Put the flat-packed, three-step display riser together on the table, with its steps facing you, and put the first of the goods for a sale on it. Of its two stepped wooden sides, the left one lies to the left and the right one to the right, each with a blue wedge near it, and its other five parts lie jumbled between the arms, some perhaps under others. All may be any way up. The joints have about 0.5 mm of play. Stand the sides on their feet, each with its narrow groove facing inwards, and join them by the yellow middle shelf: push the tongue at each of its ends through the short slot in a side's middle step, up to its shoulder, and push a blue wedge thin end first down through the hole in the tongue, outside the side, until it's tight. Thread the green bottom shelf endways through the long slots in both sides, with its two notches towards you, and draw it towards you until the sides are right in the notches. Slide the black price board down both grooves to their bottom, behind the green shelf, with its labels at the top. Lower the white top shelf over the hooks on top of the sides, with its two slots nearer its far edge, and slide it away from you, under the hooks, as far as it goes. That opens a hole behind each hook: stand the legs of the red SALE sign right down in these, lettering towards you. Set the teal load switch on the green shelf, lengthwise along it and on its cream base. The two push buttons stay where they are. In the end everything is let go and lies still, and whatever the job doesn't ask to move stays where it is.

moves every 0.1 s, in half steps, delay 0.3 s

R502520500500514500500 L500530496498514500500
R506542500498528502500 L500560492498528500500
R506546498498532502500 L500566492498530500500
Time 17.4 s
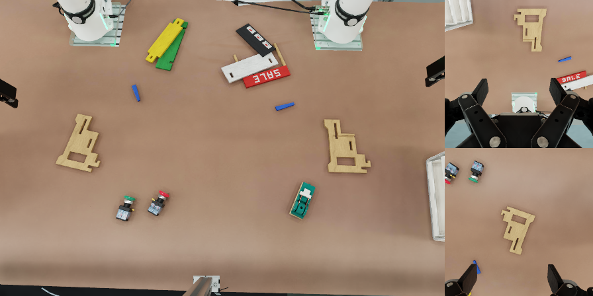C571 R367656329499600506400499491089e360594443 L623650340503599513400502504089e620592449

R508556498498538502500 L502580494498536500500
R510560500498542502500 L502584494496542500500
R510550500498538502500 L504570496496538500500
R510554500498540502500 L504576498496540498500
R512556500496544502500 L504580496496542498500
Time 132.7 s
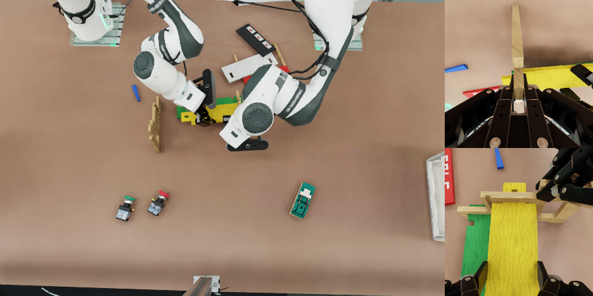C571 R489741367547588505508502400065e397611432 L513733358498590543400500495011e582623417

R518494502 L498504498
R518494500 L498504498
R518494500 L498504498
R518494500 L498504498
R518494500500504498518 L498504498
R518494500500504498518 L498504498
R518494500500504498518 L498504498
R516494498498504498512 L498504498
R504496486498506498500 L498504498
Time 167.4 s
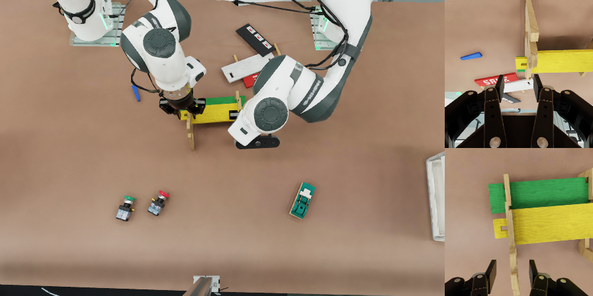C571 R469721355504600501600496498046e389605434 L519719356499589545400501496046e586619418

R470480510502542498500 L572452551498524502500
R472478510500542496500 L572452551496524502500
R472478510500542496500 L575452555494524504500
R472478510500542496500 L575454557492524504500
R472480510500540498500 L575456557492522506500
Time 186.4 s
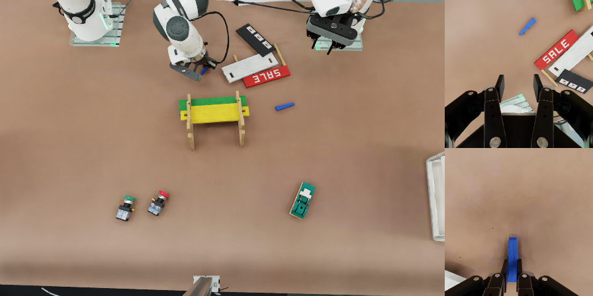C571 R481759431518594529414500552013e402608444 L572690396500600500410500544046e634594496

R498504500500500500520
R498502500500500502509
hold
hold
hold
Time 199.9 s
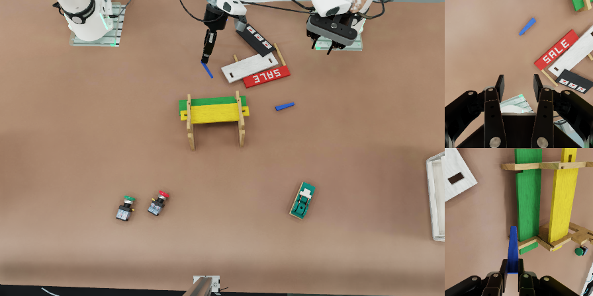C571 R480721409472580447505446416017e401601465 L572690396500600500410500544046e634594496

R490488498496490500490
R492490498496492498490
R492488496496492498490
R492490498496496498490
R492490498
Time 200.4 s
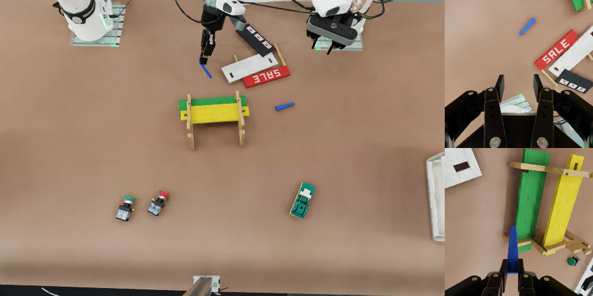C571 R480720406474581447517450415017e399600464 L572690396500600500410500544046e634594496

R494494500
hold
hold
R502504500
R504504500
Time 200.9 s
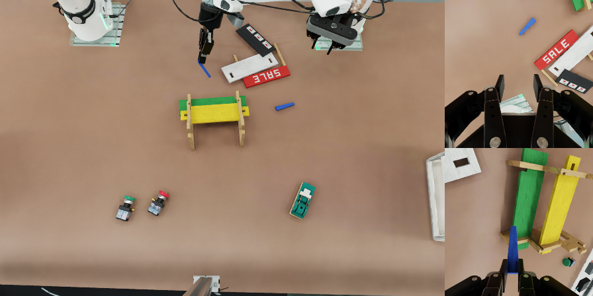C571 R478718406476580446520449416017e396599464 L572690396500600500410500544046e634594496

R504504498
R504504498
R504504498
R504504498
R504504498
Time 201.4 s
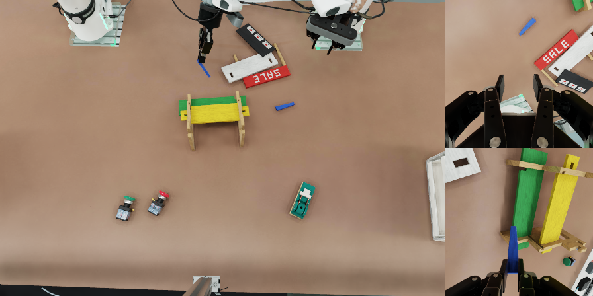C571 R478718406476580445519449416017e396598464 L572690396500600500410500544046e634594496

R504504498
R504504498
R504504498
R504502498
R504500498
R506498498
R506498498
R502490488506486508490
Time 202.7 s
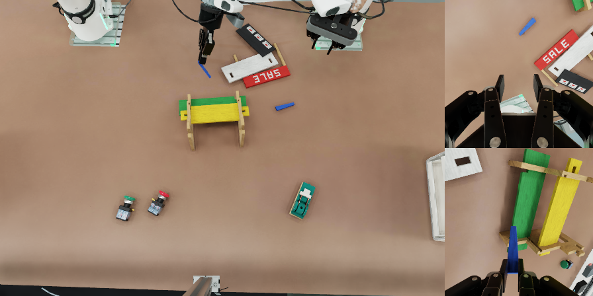C571 R479718405477580445526451417017e396598464 L572690396500600500410500544046e634594496

R472462466516446524490
R466464470518446524490
R462468468516446524490
R458472466516444524490
R458474466514444522490
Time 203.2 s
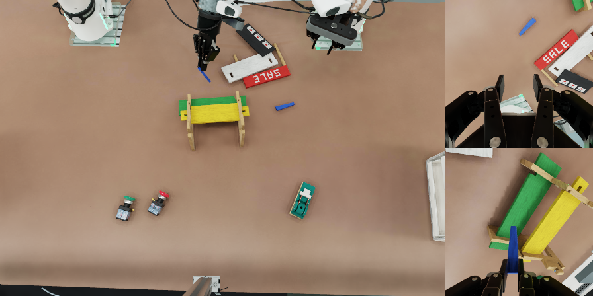C571 R479715396481582446556464426017e394598461 L572690396500600500410500544046e634594496

R456474464514444522490
R454476462512444520490
R452476460512442520490
R450478456510442518490
R448480452510442518490
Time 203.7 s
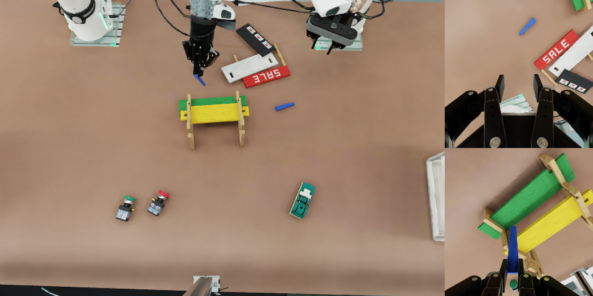C571 R476711388486584448582479446017e388595460 L572690396500600500410500544046e634594496

R446484451508444516490
R444488449508446512490
R441494447504450508490
R439500445504452504490
R442502451502458502490
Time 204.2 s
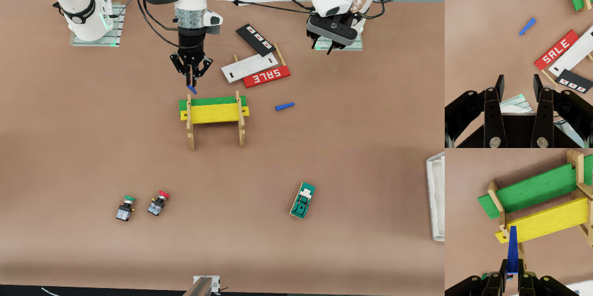C571 R471710376495586449597492476017e383594458 L572690396500600500410500544046e634594496

R446502459502464502490
R458496478500476502490
R474506496500484502490
R486514508502490500490
R492516514502492500490
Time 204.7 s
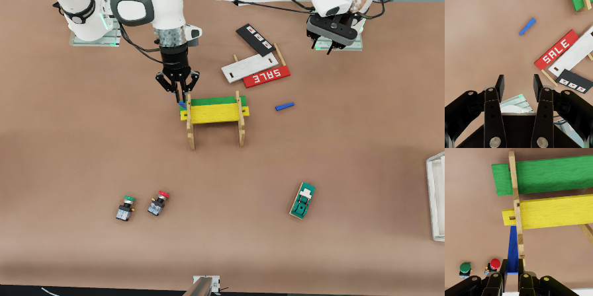C571 R464711363505586450600494500017e380593455 L572690396500600500410500544046e634594496

R494522508502494500490
R494524504
R494520502
R494520500
R494516500
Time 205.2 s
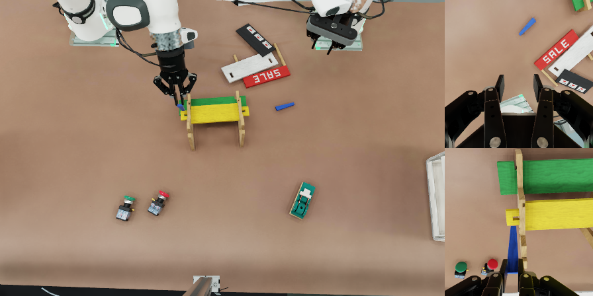C571 R463714363507586450600494505017e380594454 L572690396500600500410500544046e634594496

R496514498
R496512498
R496510496
R498508496
R498506496
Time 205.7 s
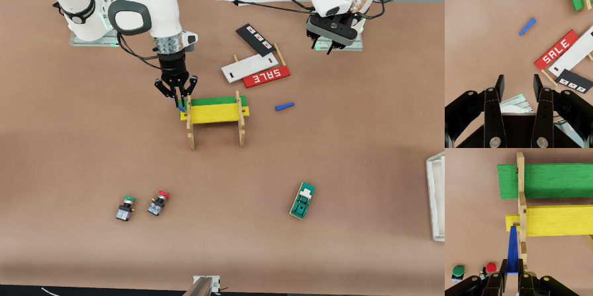C571 R463717363507587451600495506017e382594453 L572690396500600500410500544046e634594496

R498504496
R498500494
R498498494
R498498494
R498496494
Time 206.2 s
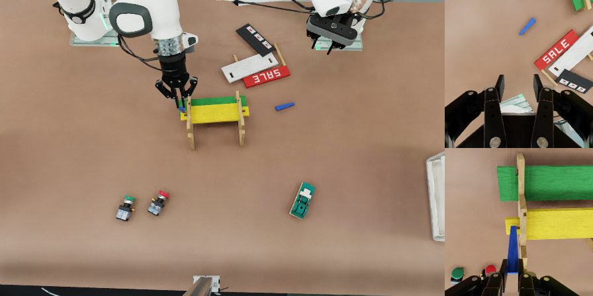C571 R463719363507587451600495506017e383595452 L572690396500600500410500544046e634594496

R498498496
hold
hold
hold
hold
hold
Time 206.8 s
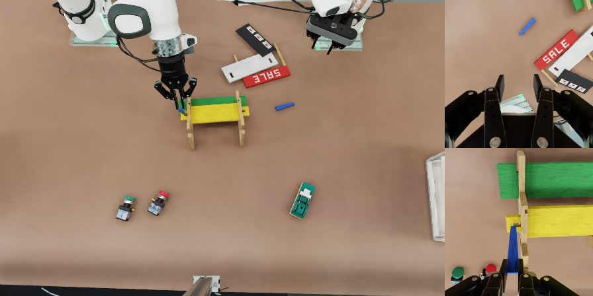C571 R463719362508586450600494506017e382595452 L572690396500600500410500544046e634594496

hold
hold
hold
hold
R500504500
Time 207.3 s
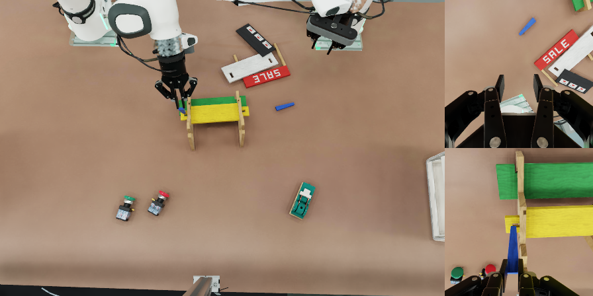C571 R463719362508586450600494506017e383595452 L572690396500600500410500544046e634594496

R502508500500498498490
R504508500
R506510500
R504508500502498496490
R504506500
R504502500
hold
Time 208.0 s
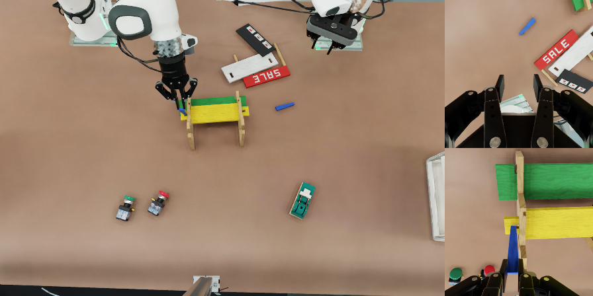C571 R464720362509586450600493507017e383595452 L572690396500600500410500544046e634594496

hold
hold
hold
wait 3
R498504498
R498506498
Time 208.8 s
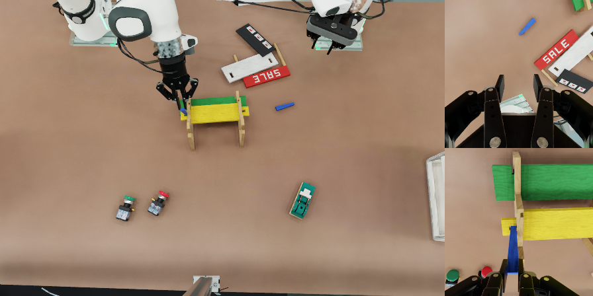C571 R464720362511586451599492507017e384596451 L572690396500600500410500544046e634594496

R498508498
R498510496
R500510494
R500508490
R500508488
R502508486
R502508490496500502490
R504508492492498502490
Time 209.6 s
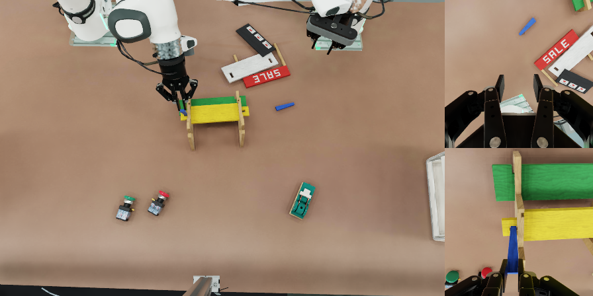C571 R464721362511587451599491507017e384596451 L572690396500600500410500544046e634594496

R504506500482498500490
R504504506474500498490
R502508516466502498490
R500510524464502498490
R496512526466502500490
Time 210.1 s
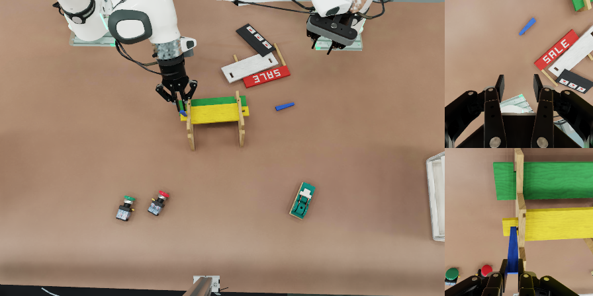C571 R464722361512584447599492508017e385596451 L572690396500600500410500544046e634594496

R496514524470502500490
R496510520478502500490
R496508514484502500490
R496506510488502500490
R496508504496500500490
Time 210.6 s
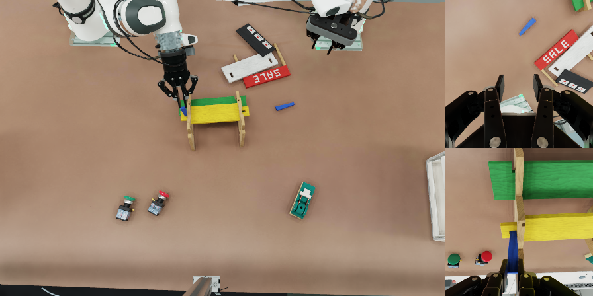C571 R464724365513571431599492510017e387596453 L572690396500600500410500544046e634594496

R498508500502500500490
R498510496
R500510494506500502490
R502510494
R504508496
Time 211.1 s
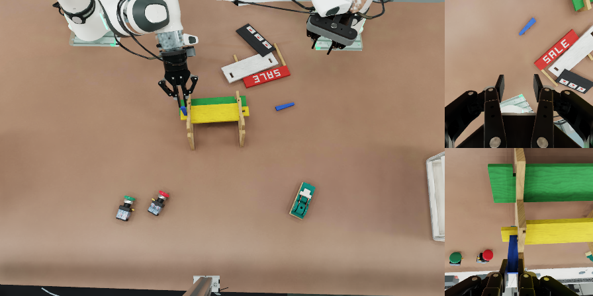C571 R464725366512569429599492509017e389597454 L572690396500600500410500544046e634594496

R504504496
R504502496
R504502496
R504502496
R504502496
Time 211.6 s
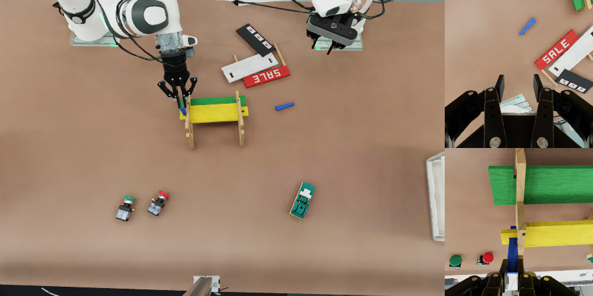C571 R463726366513570430599492509017e389597454 L572690396500600500410500544046e634594496

R502502496
R502500496
hold
hold
hold
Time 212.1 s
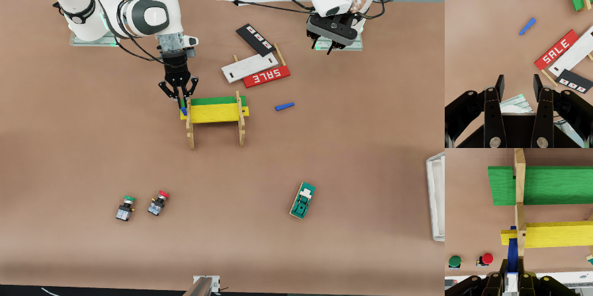C571 R464727366512571430599492509017e390597454 L572690396500600500410500544046e634594496

hold
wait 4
R500500500500500500516
R500500500500500500516
R500500500500500500516
R500500500500500500506
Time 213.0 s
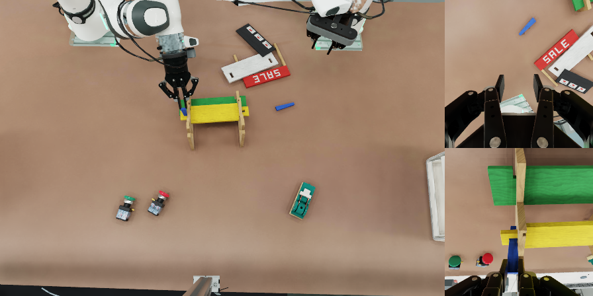C571 R464727366512571430599493509017e390597453 L572690396500600500410500544046e634594496

hold
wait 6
R498472532500502498500
R497442560502504498500
R519434564510516496500
R533432560516526496500
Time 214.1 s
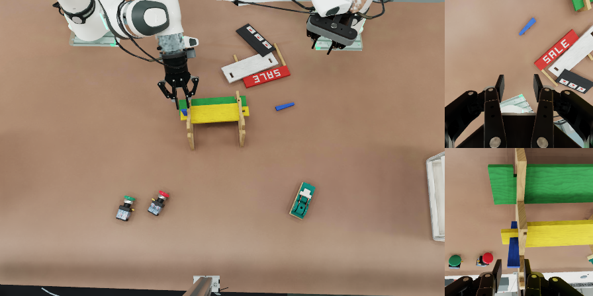C571 R464727365512571430599492509032e389597454 L572690396500600500410500544046e634594496

R546444546520536496500
R558460529522540496500
R570470517522544494500
R580480509524544496500
R586494503526544494509
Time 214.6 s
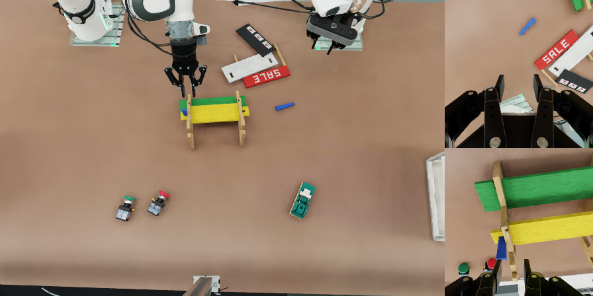C571 R470719373504578437599490494032e387595457 L572690396500600500410500544046e634594496

R588506501526544494509
R590516499528542490509
R588520497530542490500
R586520495530542488500
R586518495532542488500
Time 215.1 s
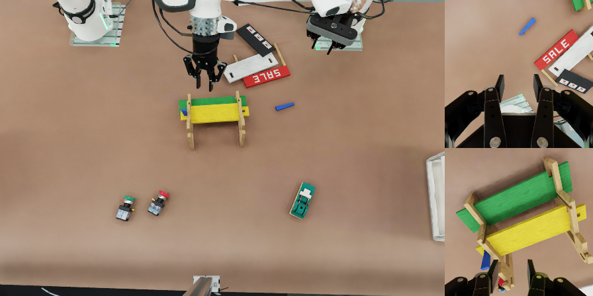C571 R482714377495588452594487467041e393598457 L572690396500600500410500544046e634594496

R588520499532540486500
R588524501532538484500
R588532503532536482500
R588540503534536478500
R588544505534536476500
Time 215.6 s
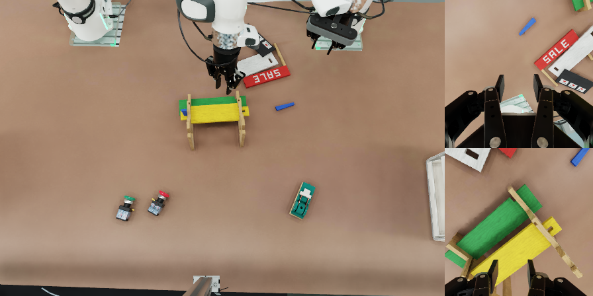C571 R499718378496597475579488439041e406608451 L572690396500600500410500544046e634594496

R588546505534538476500
R590548507534538474500
R594550507532538472500
R594556509530536468500
R590560509528534468500
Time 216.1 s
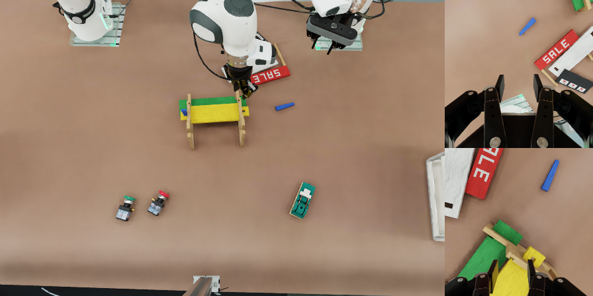C571 R514725378509600496563491423041e413618443 L572690396500600500410500544046e634594496

R570548509522526476500
R566548509522524476500
R564542511520522476500
R564538513520520476500
R548528512516514482500
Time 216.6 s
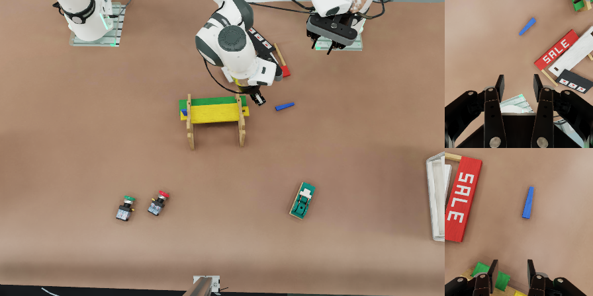C571 R528736379528596508546494412041e416628435 L572690396500600500410500544046e634594496

R542522512514510484500
R540518512512508486500
R540514514512508486500
R536514514510506488500
R534514514510504488500
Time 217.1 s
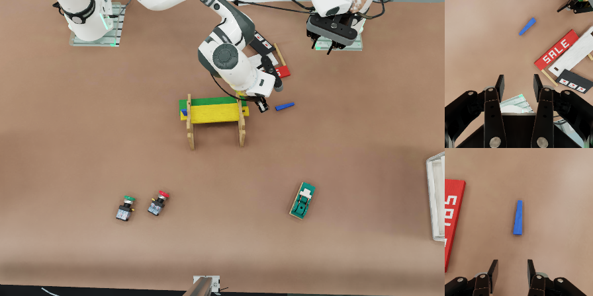C571 R536743379541590512536496407041e418635431 L572690396500600500410500544046e634594496

R532512514510504490500
R530510512510504490500
R530510512510504490500
R528508514508502490500
R524504514506500492500
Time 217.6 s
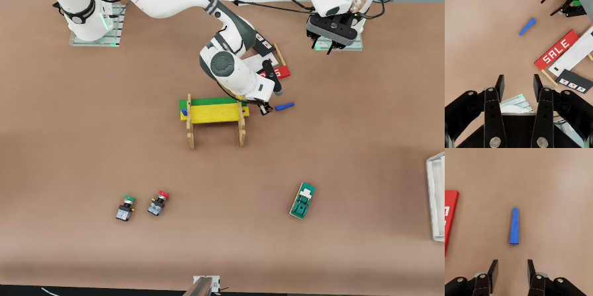C571 R540746379547587514531498405041e418638428 L572690396500600500410500544046e634594496

R520500514506500494500
R518496514504500496500
R516494514
R514494516
R512496514
